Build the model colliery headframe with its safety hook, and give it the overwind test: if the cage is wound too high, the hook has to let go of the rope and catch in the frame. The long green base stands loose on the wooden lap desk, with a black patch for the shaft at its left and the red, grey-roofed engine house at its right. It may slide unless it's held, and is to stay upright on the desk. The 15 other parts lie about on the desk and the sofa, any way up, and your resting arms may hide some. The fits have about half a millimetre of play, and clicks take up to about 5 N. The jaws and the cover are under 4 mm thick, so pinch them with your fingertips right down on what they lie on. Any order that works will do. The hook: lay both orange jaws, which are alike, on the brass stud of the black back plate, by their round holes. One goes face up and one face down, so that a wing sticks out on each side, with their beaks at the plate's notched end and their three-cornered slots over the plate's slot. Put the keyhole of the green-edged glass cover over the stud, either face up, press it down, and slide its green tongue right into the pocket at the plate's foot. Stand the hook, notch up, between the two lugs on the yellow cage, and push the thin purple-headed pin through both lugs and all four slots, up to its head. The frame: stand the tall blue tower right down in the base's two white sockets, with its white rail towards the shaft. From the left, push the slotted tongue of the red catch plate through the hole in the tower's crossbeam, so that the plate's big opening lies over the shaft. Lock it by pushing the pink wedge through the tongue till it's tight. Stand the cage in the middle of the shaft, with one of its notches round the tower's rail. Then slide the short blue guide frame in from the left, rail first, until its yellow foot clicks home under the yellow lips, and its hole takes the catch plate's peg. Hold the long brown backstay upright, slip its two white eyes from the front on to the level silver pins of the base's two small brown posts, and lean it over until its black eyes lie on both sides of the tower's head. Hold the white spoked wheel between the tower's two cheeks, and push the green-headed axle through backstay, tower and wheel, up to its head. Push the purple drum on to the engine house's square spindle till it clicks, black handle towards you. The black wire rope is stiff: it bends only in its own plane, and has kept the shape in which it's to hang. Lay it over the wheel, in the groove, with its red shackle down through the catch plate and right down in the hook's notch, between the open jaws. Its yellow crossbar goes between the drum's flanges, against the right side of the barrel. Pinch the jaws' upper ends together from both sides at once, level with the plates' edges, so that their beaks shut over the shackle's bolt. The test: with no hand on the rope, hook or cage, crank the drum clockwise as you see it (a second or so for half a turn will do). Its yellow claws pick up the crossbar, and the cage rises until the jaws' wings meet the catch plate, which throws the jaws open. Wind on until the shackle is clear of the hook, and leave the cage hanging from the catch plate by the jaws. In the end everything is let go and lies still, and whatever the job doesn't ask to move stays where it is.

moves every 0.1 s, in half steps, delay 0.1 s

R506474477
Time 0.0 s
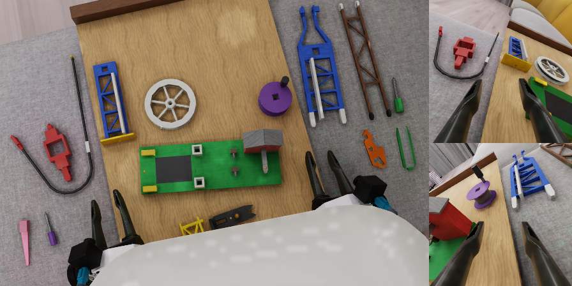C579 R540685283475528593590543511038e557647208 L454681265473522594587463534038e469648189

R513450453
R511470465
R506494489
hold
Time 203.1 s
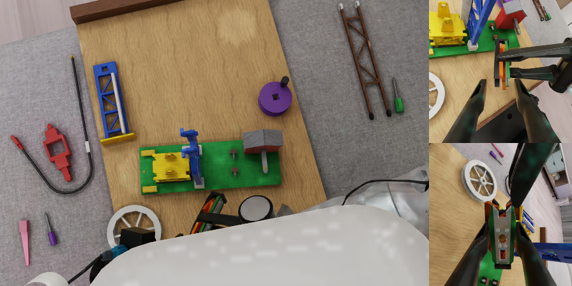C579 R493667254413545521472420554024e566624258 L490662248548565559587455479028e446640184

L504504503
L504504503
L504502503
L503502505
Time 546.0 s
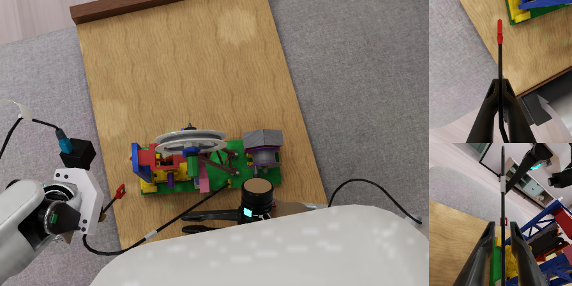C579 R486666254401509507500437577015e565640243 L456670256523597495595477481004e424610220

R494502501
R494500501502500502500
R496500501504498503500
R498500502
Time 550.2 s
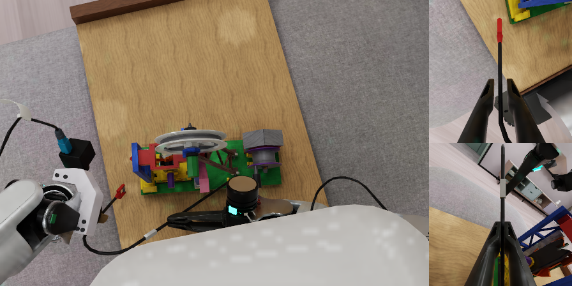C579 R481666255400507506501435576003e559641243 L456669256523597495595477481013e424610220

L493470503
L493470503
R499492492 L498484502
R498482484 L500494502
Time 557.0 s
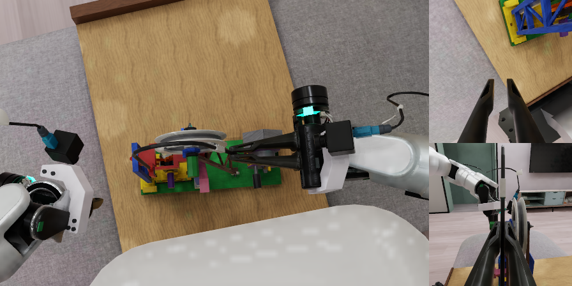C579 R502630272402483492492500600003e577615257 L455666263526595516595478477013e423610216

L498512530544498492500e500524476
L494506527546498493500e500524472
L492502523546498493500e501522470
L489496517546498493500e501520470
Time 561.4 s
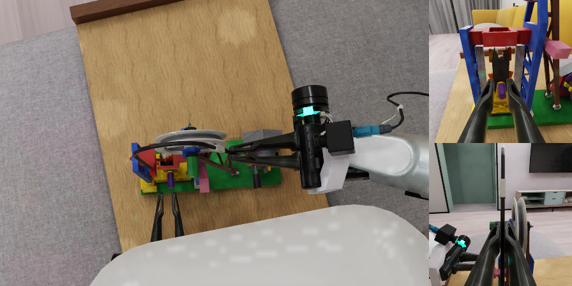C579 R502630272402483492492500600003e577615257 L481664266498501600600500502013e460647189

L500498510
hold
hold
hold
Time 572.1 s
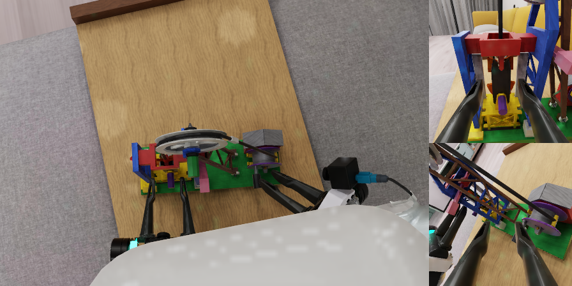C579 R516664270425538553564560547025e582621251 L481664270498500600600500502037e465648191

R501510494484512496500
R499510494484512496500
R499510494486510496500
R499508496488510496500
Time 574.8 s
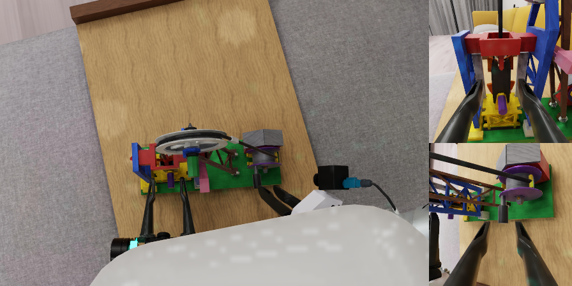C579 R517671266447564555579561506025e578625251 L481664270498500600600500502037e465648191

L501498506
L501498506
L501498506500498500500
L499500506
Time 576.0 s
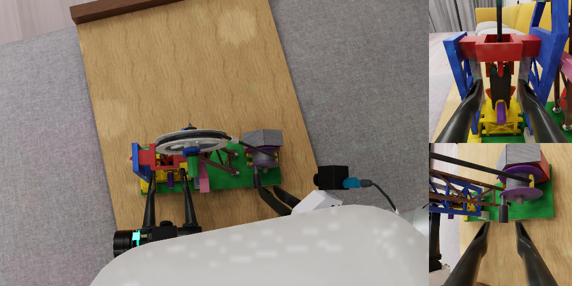C579 R517671266446564555579561506025e578625251 L481664273495503600600500505037e466648193

L499498506
L499498506
L499498506
L499498506
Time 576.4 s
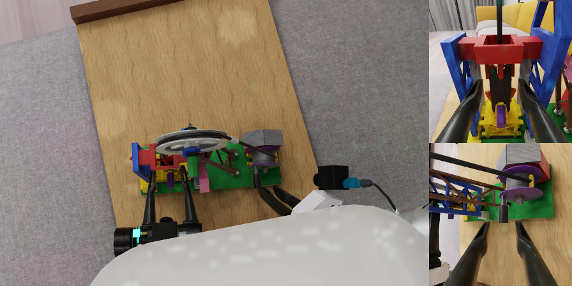C579 R517671266446564555579561506025e578625251 L481664274494504600600500506037e466648194

L499500506
L499500506500498500500e510500503
L499498506
L501500506
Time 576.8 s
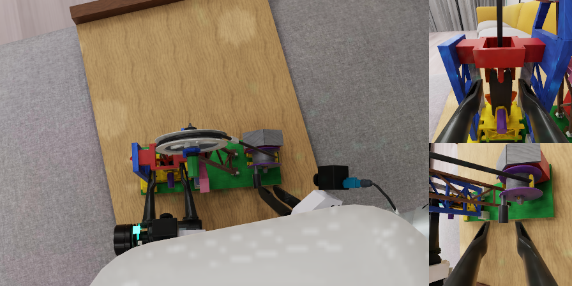C579 R517671266446564555579561506025e578625251 L481663275493504600600500507037e467649195

L501500504
L499500504
L499500506
L499500506
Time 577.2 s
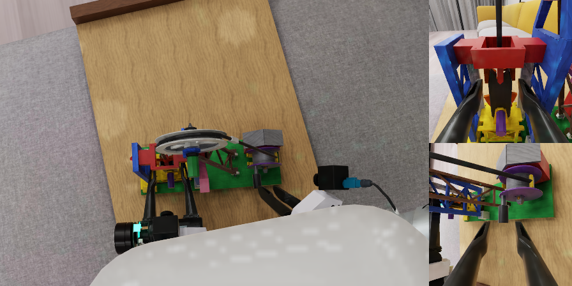C579 R517671266446564555579561506025e578625251 L481664276493504600600500507037e468649195

L499500506
L499498506
L499498508
L499500506
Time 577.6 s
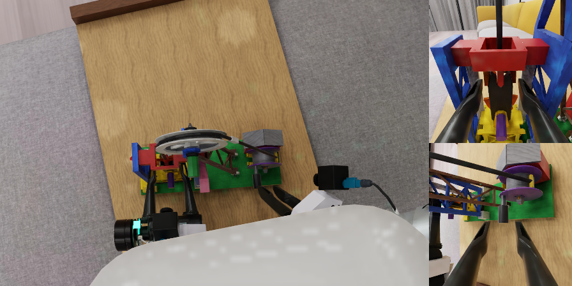C579 R517671266446564555579561506025e578625251 L480664277493504600600500507037e468649196

L500500502500500500479
L500498500500500500479
L500500500500500500487
L500500500500500500490
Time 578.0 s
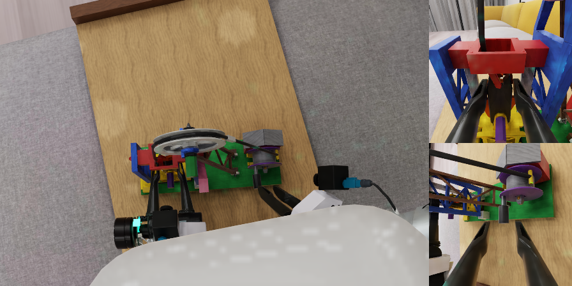C579 R517671266446564555579561506025e578625251 L480663277493504600600500507026e468649197

L500500500500500500490
L500500500500500500491
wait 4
L500500500500500500514
L500500500500500500508
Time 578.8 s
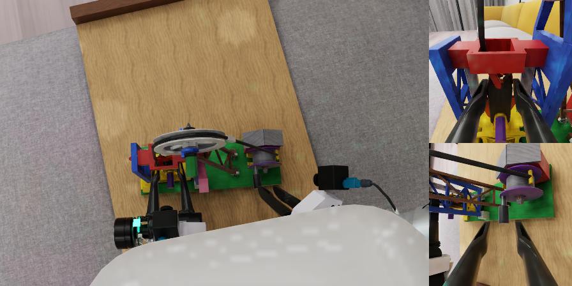C579 R517671266446564555579561506025e578625251 L480663277493504600600500507027e468649197

L500500500500500500505
hold
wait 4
L500500488502502500500
L501500478504506501500
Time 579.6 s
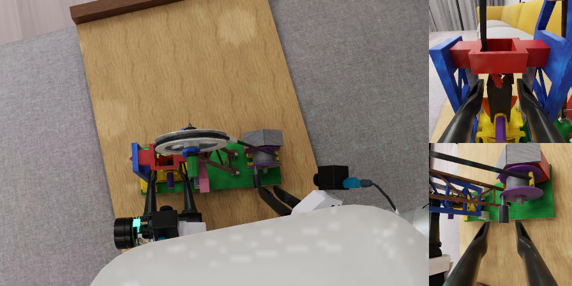C579 R517671266446564555579561506025e578625251 L480663277493503600600500507034e467649196

L503500482502506498500
L500500484
L501500482502502500500
L501500480
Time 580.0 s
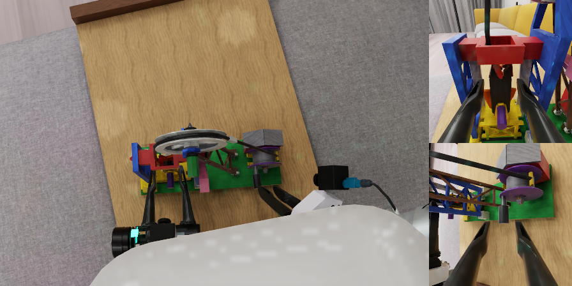C579 R517671266446564555579561506025e578625251 L480663273496502600600500504034e466648193

L501498480502502500500
L501500482
L502500484502502500500
L502500488
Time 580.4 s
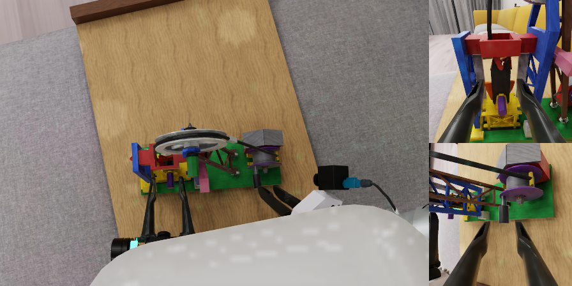C579 R517671266446564555579561506025e578625251 L481663269497501600600500503034e466648190

L501500490
L501498490
L501498490
L500500490
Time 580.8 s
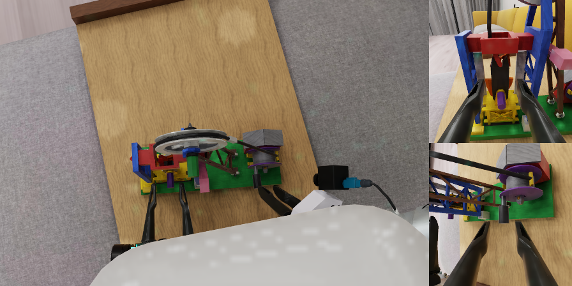C579 R517671266446564555579561506025e578625251 L481663267497500600600500503034e465647188

L500500490
L501498492
L501498492
L501500494
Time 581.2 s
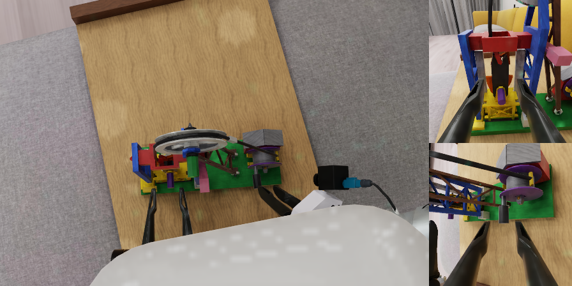C579 R517671266446564555579561506025e578625251 L481663266497500600600500503034e465647187

L501500494
L501500494
L499498494
L499498494
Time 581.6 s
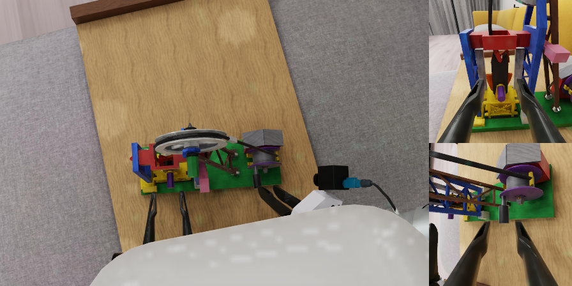C579 R517671266446564555579561506025e578625251 L481664264497500600600500503034e465646186

L501500494
L501500494
L501498494
L501498494
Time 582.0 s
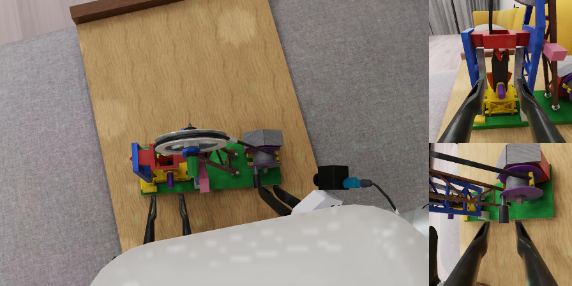C579 R517671266446564555579561506025e578625251 L481664263497500600600500503034e465646185

L501500494
L501500496
hold
hold
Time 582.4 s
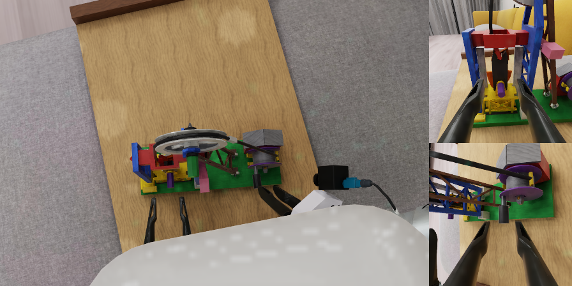C579 R517671266446564555579561506025e578625251 L481664262497500600600500503034e465646184

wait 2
L497480510499500504484
L491462519501500506484
L486436536502502510490
L480416550500500516500
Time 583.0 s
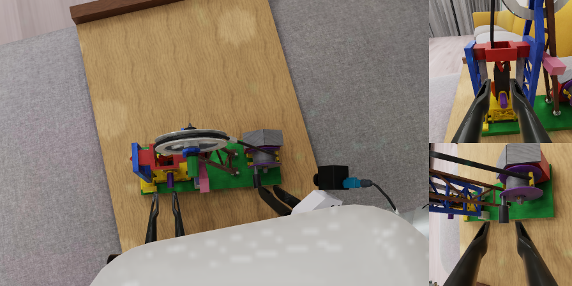C579 R517671266446564555579561506025e578625251 L480658265498501600600504502019e463646185

L487444532502500510500
L495482509e504502503
Le509500495
hold
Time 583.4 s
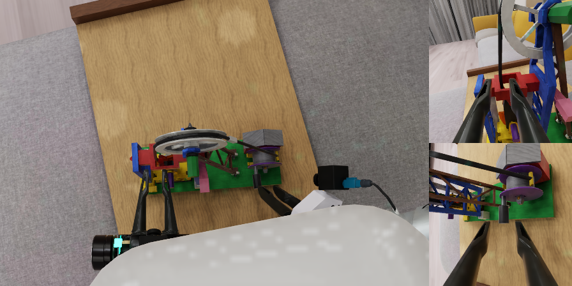C579 R517671266446564555579561506025e578625251 L478649270498500600600510502018e461646188

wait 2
L500500502
L501500504
L501500506
L499500506
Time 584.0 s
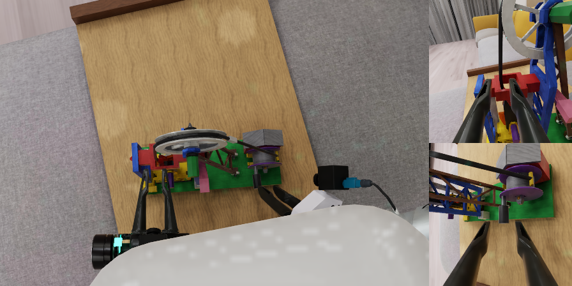C579 R517671266446564555579561506025e578625251 L478649271498500600600509502018e461647188

L499500506
L499500506
L499500506500500502500
L499502506
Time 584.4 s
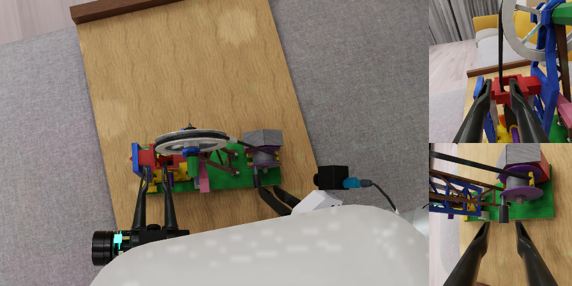C579 R517671266446564555579561506025e578625251 L478649272498500600600510502018e461647189

L501500506
L501500504
L499500504
L499500504
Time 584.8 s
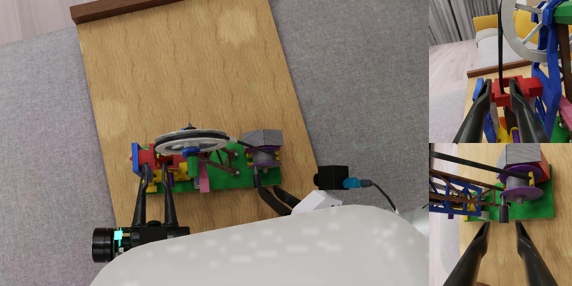C579 R517671266446564555579561506025e578625251 L478649273498500600599510502018e462647190

L499500506e510502501
L499502506
L499502506
L501502506
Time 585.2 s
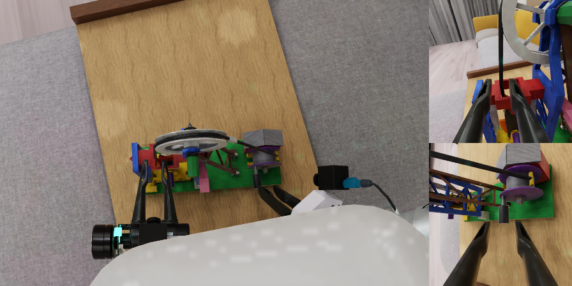C579 R517671266446564555579561506025e578625251 L478649274498500600599510502018e463647190

L499500504
L499500504
L499500506
L499500506
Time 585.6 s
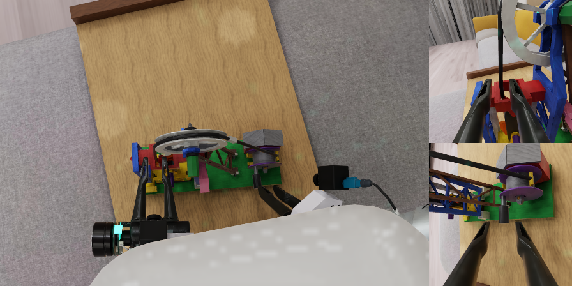C579 R517671266446564555579561506025e578625251 L478649275498500600599510502018e463648191

L501500506
L501502506
L499502506
L499500504
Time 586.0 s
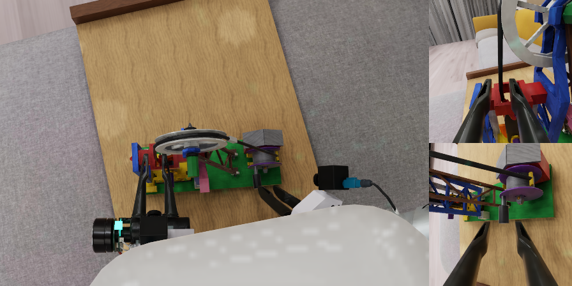C579 R517671266446564555579561506025e578625251 L478649276498500600599510502018e463648192

L500500502500500502482
L500500502500500502482
L500500500500500500493
hold
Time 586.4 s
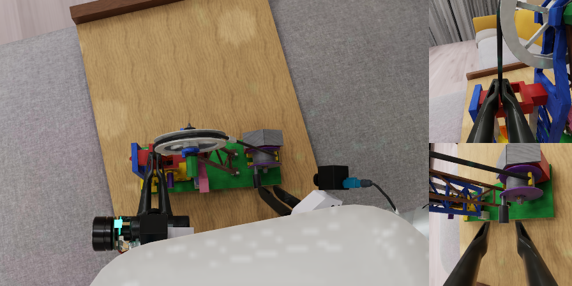C579 R517671266446564555579561506025e578625251 L478649276498500600599511502003e463648193

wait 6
L502500500
hold
L504498501501500496497
L506498501499500494497
L504498501
L504498501501500496497
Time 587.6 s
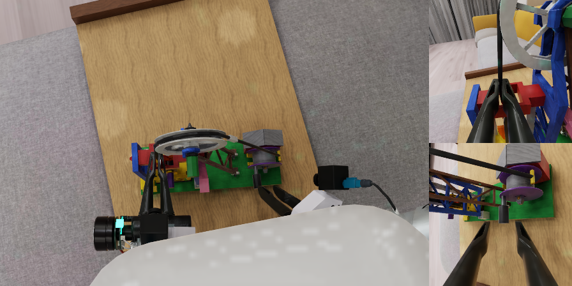C579 R517671266446564555579561506025e578625251 L478649276498500600600509502003e464648193

L506498501501500494497
L504498501
L504498501501500496497
L504498501
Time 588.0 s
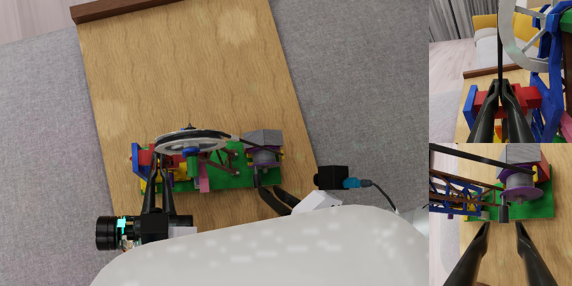C579 R517671266446564555579561506025e578625251 L479649276498500600600506502003e464648193

L506498503503502494497
L506498503503502494497
L506498503503502496497
L505498505503504496497
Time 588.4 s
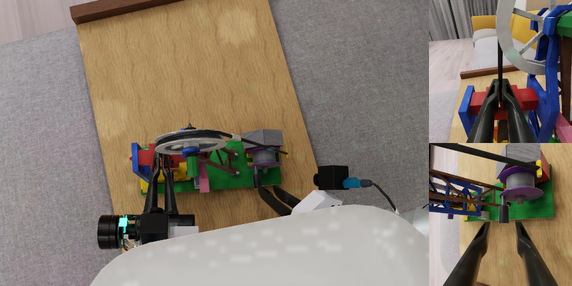C579 R517671266446564555579561506025e578625251 L480649277499499600600502501003e465648193

L503500505
hold
hold
hold
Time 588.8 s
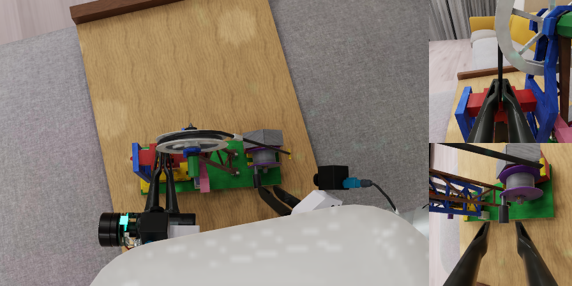C579 R517671266446564555579561506025e578625251 L480649277501498600600501499003e465648194

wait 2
L500498500500500498497
L502498500501500496497
L502500500501500494497
L502500498499500494497
L502500498499500494497
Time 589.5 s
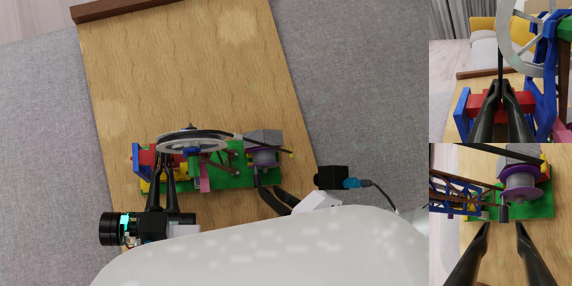C579 R517671266446564555579561506025e578625251 L481648277501498600600498499003e465648194

L504500501501500494497
L504500501501500494497
hold
hold
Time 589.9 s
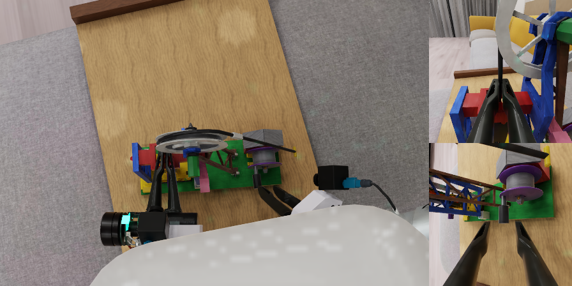C579 R517671266446564555579561506025e578625251 L481648277501498600600495499003e466648194

L500500500e487500504
L498500500500500502497e485500504
L498500500499500506497
L498502500499498506497
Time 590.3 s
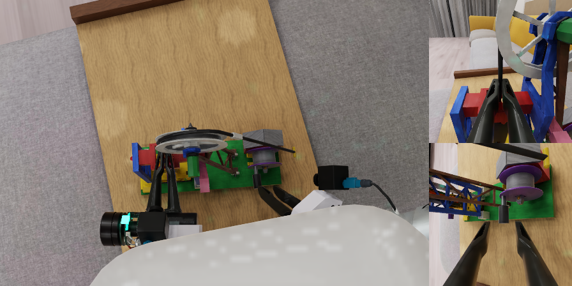C579 R517671266446564555579561506025e578625251 L481648277501498600600496499003e465648194

L496502499499500506497
L496502499499500508497
L498502500499500506497
L498504500
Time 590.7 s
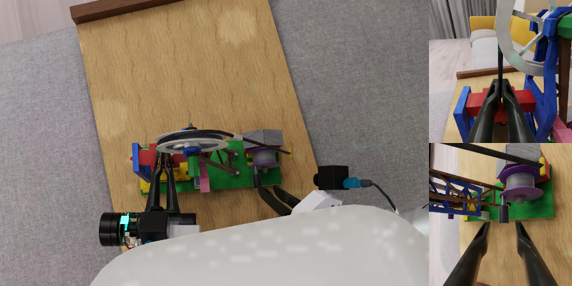C579 R517671266446564555579561506025e578625251 L481649277501498600600500499003e464648194

hold
hold
hold
hold
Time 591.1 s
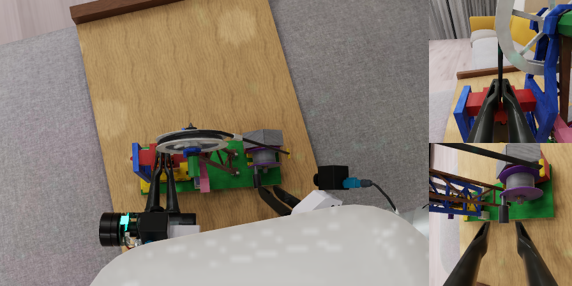C579 R517671266446564555579561506025e578625251 L481649277500498600600500500003e464648194

hold
hold
hold
hold
